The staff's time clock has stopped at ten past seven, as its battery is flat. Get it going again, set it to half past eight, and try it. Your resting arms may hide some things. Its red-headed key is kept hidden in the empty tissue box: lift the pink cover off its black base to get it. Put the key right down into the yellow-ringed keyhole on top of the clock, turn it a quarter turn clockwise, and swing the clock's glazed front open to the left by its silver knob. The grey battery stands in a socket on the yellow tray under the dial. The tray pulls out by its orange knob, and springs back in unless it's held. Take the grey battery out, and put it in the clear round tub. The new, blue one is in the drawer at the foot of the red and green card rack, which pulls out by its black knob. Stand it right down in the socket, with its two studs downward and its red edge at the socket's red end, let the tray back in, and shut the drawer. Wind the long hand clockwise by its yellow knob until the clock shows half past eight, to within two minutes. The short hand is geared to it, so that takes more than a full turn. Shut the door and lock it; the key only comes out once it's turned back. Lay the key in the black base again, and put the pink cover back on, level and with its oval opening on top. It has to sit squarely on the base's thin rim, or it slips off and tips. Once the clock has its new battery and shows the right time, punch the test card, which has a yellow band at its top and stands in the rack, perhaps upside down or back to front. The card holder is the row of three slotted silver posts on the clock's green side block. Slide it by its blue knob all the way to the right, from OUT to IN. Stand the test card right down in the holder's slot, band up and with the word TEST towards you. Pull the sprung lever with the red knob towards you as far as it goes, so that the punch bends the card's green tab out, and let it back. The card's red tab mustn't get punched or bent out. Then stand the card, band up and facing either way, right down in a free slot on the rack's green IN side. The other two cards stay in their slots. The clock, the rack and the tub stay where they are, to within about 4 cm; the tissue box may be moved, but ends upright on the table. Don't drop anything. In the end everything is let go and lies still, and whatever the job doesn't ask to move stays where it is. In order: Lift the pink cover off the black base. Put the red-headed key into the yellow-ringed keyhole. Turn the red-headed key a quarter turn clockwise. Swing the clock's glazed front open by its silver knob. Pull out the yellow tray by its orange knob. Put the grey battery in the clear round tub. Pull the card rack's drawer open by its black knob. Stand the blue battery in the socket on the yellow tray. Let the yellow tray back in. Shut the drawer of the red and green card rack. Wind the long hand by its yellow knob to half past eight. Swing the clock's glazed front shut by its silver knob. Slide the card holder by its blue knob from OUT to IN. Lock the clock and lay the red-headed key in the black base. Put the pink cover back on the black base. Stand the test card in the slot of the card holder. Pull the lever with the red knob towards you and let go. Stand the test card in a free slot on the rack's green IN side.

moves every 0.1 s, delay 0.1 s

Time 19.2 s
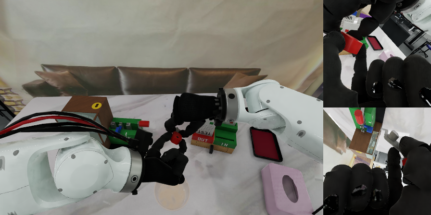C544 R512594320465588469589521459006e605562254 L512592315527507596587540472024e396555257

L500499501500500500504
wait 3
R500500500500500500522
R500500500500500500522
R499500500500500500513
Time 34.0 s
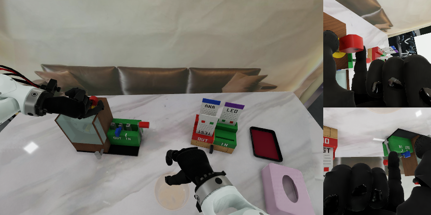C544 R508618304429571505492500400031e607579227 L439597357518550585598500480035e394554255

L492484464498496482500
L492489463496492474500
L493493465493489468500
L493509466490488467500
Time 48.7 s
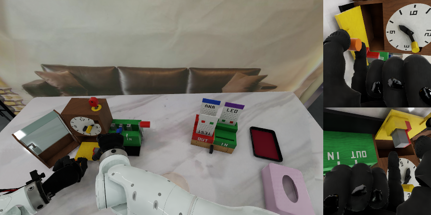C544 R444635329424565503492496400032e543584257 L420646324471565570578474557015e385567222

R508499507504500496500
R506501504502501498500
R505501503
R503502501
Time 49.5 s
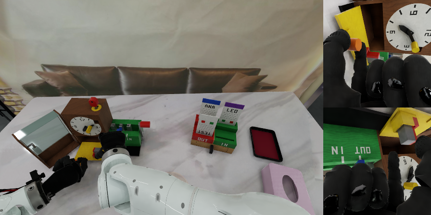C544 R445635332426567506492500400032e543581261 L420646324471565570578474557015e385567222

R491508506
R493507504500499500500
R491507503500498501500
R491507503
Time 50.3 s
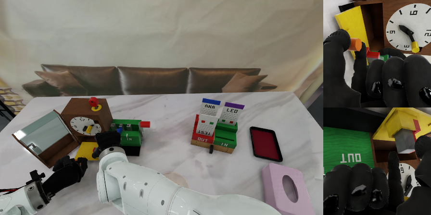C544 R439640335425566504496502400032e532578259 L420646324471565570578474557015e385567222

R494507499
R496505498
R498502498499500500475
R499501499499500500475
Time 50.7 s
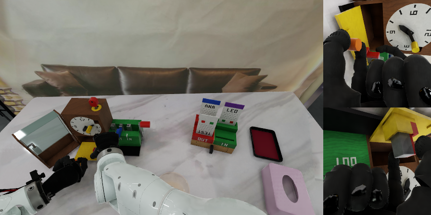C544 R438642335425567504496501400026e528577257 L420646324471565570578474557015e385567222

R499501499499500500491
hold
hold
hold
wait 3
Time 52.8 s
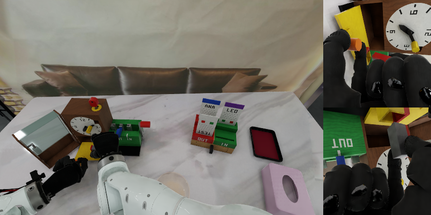C544 R438634332419557513497518402014e537582256 L420646324471565570578474556015e385567222

R508497494
R516495486
R530492477498500496500
R539489471497500493500
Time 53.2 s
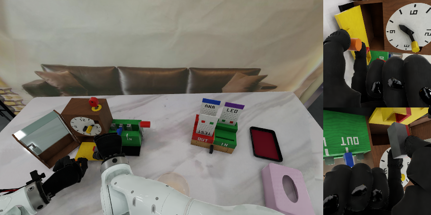C544 R445632328421560514496517402014e547583258 L420646324471565570578474556015e385567223

R552484469496499487500 L500500508
R559481469495499481500 L500500516
R563480470495499479500 L501500524
R562482470495498479500 L501500528
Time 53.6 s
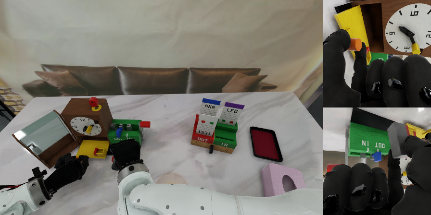C544 R465628317435575510499512401014e568580261 L420646327472565570579474556015e386569224

R571493467493502478500e553505470 L501500530
R580496466493503476500e554493477 L501500530
R579503467492502477500e550483485 L501500526
R572507471493501480500e544478490 L501500523
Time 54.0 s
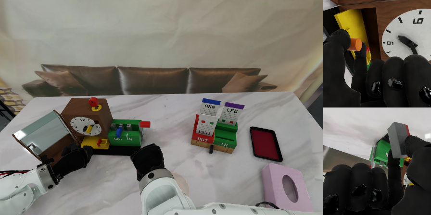C544 R490626307460592504501505400014e586579255 L420646338472565570579474556015e391572230

R548507481497500489500 L500500514499500499522
R529505488499500496500 L500500506499500499522
R514503494e512505480 L497496492500499500512
R505502496e504511481 L491489484501497501500
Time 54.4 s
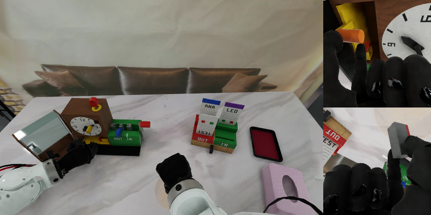C544 R508629300474597500501501400014e598573251 L423647341474567570579474555029e393573233

R501501497 L489488478
L489489477
Re500506491 L489492487
Re500506492 L490496497
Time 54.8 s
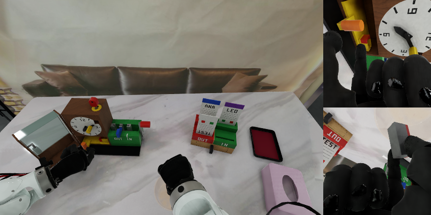C544 R509629300474597500501500400014e599576247 L423644332473566570579474555030e387569227

L491496503
L491496504
L491496504
L491496504
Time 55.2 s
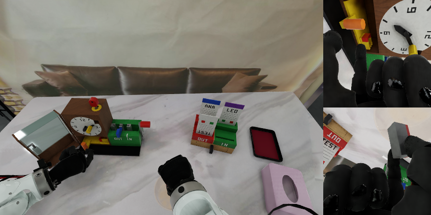C544 R509629299474597500501500400014e599577245 L422643332473566570579474555030e386568226

L493497503
L496498502
L497499502
L498500501
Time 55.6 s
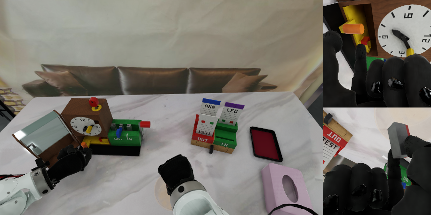C544 R509629299474597500501500400014e599577245 L421643332472566570578474556030e386568226

hold
hold
hold
R499508501
R499516501
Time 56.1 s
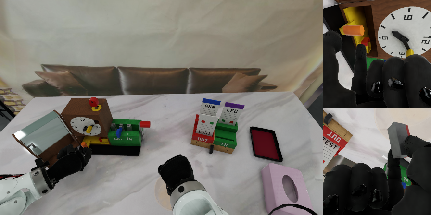C544 R508629299474596500501500400014e598579244 L420643332472566570578474556030e386568226

R501527501e494516481
R501532500e492519476
R502531498
R502525498
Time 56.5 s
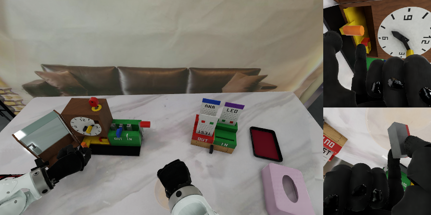C544 R508638300474596500501500400014e596583239 L420643332472566570578474557030e386568226

R502519500
R502518500e494510484
R501511500500500500520e496509486
R502506499500501500520
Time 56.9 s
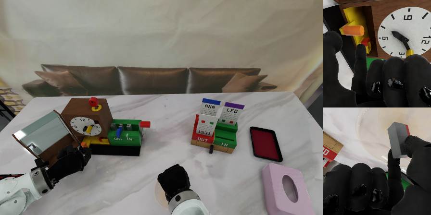C544 R508646299474596500501500400018e594586235 L420643332472566570578474557030e386568226

R501501500500500500510
hold
hold
hold
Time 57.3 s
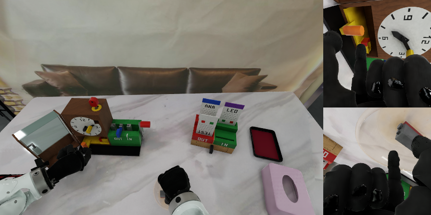C544 R508646299474596500501500400027e594587234 L420643332472566570578474557030e386568226

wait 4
R501491501
R501481501
R499463502
R499452502502499500500e507494502
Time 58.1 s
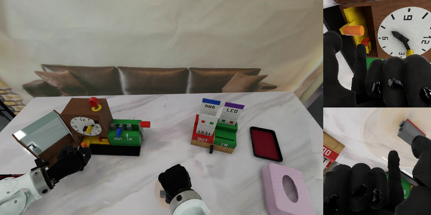C544 R509642299474597499501499400027e596585235 L420643332472566570578474557030e386568226

R512462513508489493500e518485502
R526480521511479486500
R537495527513476481500
R537499529515475481500
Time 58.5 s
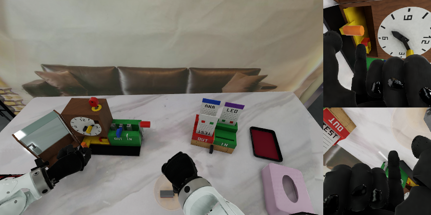C544 R516630306489599508527511404027e605577236 L420643332472566570578474557030e386568226

R539507528514474480500
R541510528514475480500
R540513529514475480500
R539516528514475480500
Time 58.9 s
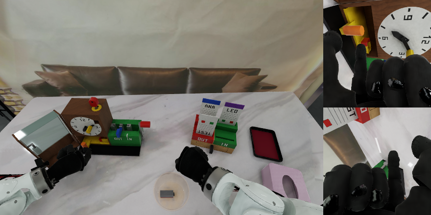C544 R528632315507596526561517422027e612567237 L420643332472566570578474557030e386568226

R538519527514475480500
R537521526514475480500
R535523525513477481500
R533523525512478482500
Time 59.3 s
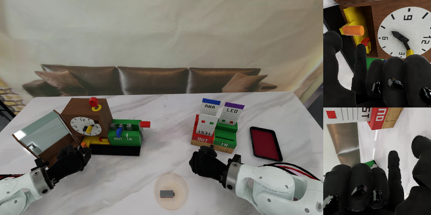C544 R542640325517585550589509454027e614562240 L420643332472566570578474557030e386568226

R524519520507487489500
R519516517503496496500
R508508509
R503503503
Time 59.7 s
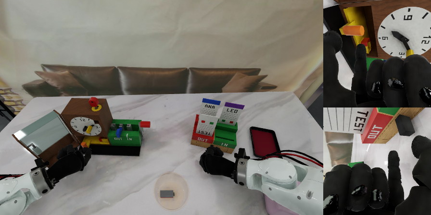C544 R551647332519577560595500470027e612563244 L420643332472566570578474557030e386568226

R498499501
R498499501
R498499501
R498499501
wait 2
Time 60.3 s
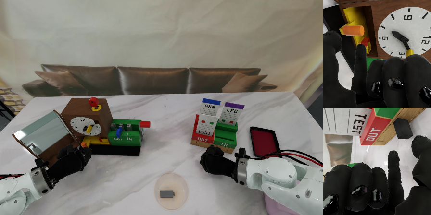C544 R551648333519577561595500470027e611563244 L420643332472566570578474557030e386568226

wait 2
R501504506
R503507512
R503505510
R503503509
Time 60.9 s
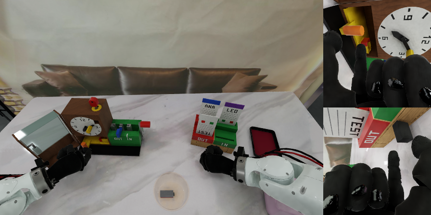C544 R552650335519577561595500470027e610565246 L420643332472566570578474557030e386568226

R502503509
R502503509
R502503507
R502503507
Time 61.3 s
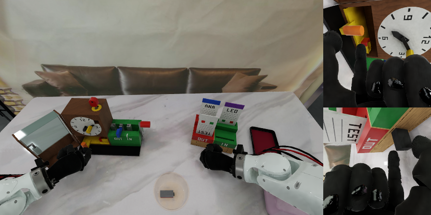C544 R553651338519577561596500470027e608566247 L420643332472566570578474557030e386568226

R502503507
R502502507
R501501506
R501500504501500500477
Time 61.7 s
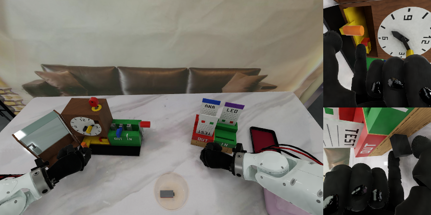C544 R553652340519577561595500470027e606567249 L420643332472566570578474557030e386568226

R500500502501500500477
R500500500500500500493
hold
hold
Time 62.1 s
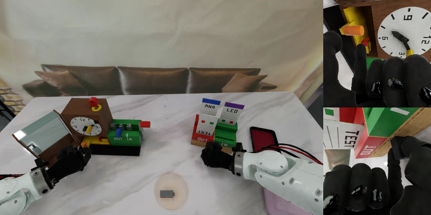C544 R553652341519577561596500470010e606567248 L420643332472566570578474557030e386568226

hold
R500500500500500500506
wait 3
R498500492
R496500483
R493501474
R492501470
R491501468
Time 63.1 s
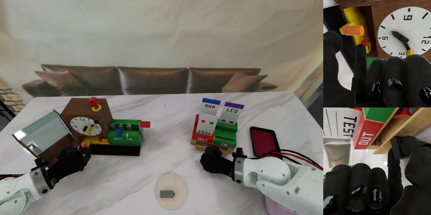C544 R551652333519576562595500470010e609566245 L420643332472566570578474557030e386568226

R491501467
R492501471
R493502475
R496502485
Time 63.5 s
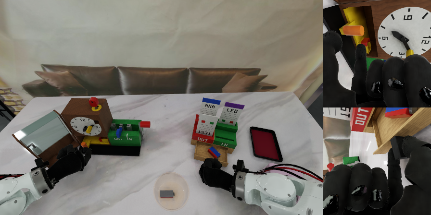C544 R548652323519576562595500470010e612564241 L420643332472566570578474557030e386568226

R498501493
R499501497
R500501498
R500501498
R500501498
R500501498
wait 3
R500501499500500500522
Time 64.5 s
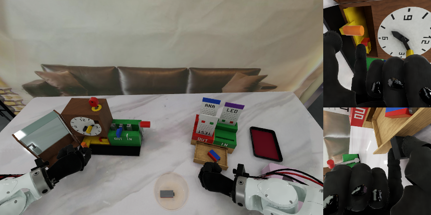C544 R548652321519576562596500470010e613564240 L420643332472566570578474557030e386568226

R500501499500500500522
R500500500500500500512
R500499502
R500499502
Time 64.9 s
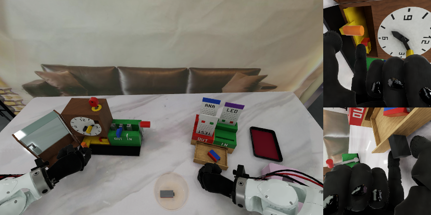C544 R547653320519577561596500471025e614564239 L420643332472566570578474557030e386568226

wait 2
R499489499
R499478496
R499472497499509508500
R500472498498517517500
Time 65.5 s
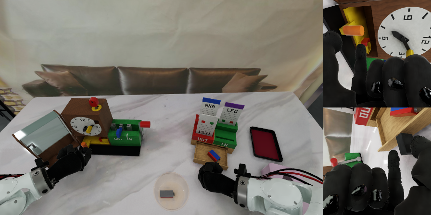C544 R547647319519577561595502468025e615562238 L420643332472566570578474557030e386568226

R499481498497522523500
R501489499496524525500
R502493501495525526500
R501494503495525526500
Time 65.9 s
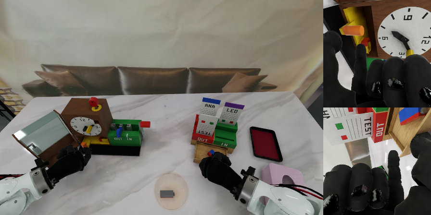C544 R549639321509586551569532435025e616563233 L420643332472566570578474557030e386568226

R501496505496526527506
R501498506496526527506
R501501507496525526505
R502502508496525526500
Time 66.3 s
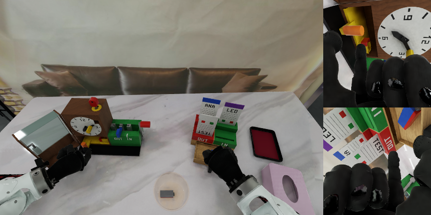C544 R550637324495589546530545416030e613569231 L420643332472566570578474557030e386568226

R502504508496526527500
R503505509496526527500
R503506509496526527500
R503505509497526527500e467535479
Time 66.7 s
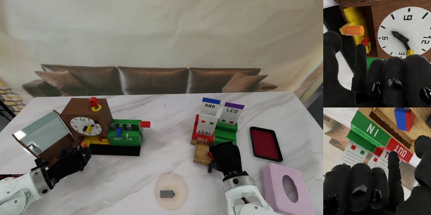C544 R552638328478586546479541411031e606579228 L420643332472566570578474557030e386568226

R503506509497527527500e460536477
R505509507495528527500
R505507507496526526500
R504505509497525525500
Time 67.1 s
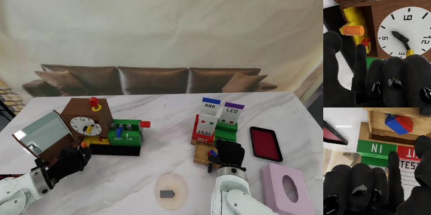C544 R553640332465578552435520427031e591591222 L420643332472566570578474557030e386568226

R505506509498518518500e459518491
R505506510499512512500e465513494
R504507504498506506500
R501504501499502502500
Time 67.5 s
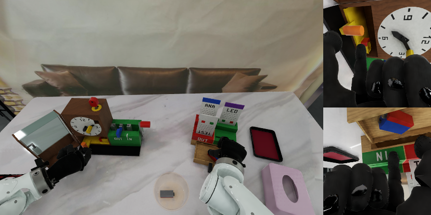C544 R555642336460571559418501443031e578597219 L420643332472566570578474557030e386568226

hold
hold
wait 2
R500508500
R500515500
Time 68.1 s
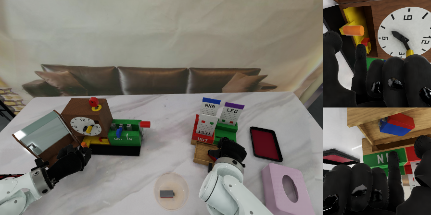C544 R555643336460570559417501444031e576598219 L420643332472566570578474557030e386568226

R500514498
R501514497498499501500
R501511499e486504493
R501510499e483505492
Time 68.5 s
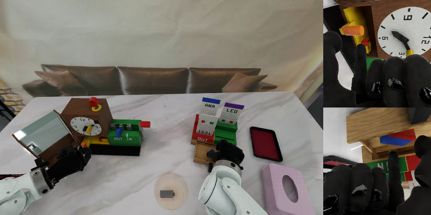C544 R555647336460570558418501442031e574598219 L420643332472566570578474557030e386568226

R500512496
R501510497
R501509499
R500509499
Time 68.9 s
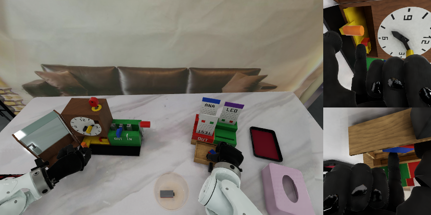C544 R555651336459571558418500443031e569599217 L420643332472566570578474557030e386568226

R500506499e488502496
R500502500500500500482e489502496
R500503498500501501482
R500503498500500500492
